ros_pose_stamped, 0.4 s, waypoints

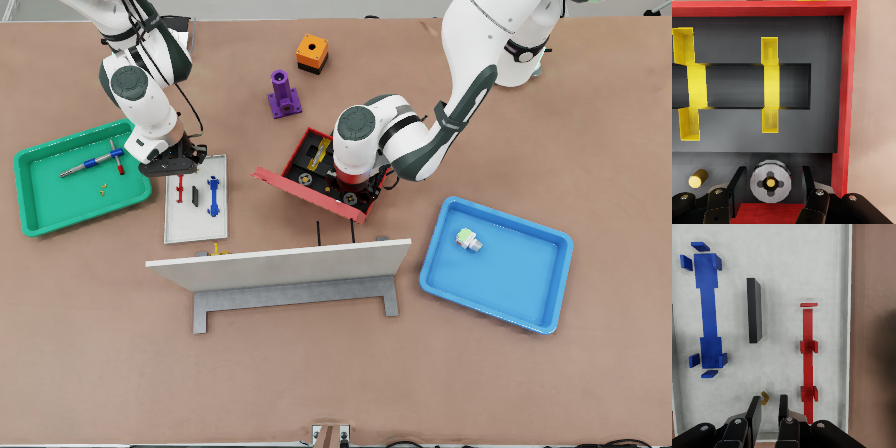R 330 -367 31, 0 -2 -100, 11 -99 2, 20. L 418 63 25, 0 1 -100, 43 90 0, 51. Camera 850 35 1043, -33 -1 -94, 0 100 -1
right_pose: {position: {x: 0.3299, y: -0.3675, z: 0.0310}, orientation: {x: 0.999, y: 0.053, z: 0.001, w: 0.010}}
right_gripper: {position: 0.0198}
left_pose: {position: {x: 0.4179, y: 0.0631, z: 0.0248}, orientation: {x: -0.219, y: -0.976, z: -0.002, w: 0.003}}
left_gripper: {position: 0.0508}

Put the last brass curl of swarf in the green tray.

right_pose: {position: {x: 0.3301, y: -0.3590, z: 0.0155}, orientation: {x: 0.999, y: 0.048, z: -0.001, w: -0.002}}
right_gripper: {position: 0.0201}
left_pose: {position: {x: 0.4203, y: 0.0590, z: 0.0201}, orientation: {x: -0.221, y: -0.975, z: 0.001, w: 0.001}}
left_gripper: {position: 0.0505}
